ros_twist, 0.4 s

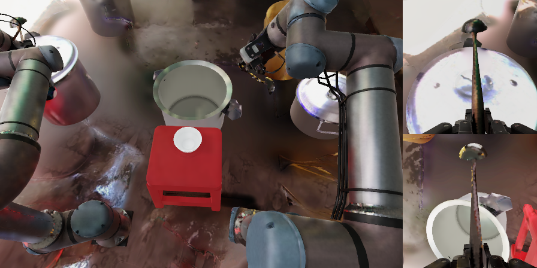R 465 -143 477, 29 34 -90, -93 -13 -35, 19. L 546 693 403, 55 31 -77, 53 -85 3, 19. Camera -109 -29 996, 50 2 -86, 6 -100 1

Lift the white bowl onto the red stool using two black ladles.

right_twist: {linear: {x: 0.136, y: -0.159, z: -0.133}, angular: {x: -0.57, y: -0.18, z: 0.11}}
right_gripper: {position: 0.000}
left_twist: {linear: {x: 0.000, y: 0.000, z: 0.000}, angular: {x: 0.00, y: 0.00, z: 0.00}}
left_gripper: {position: 0.000}
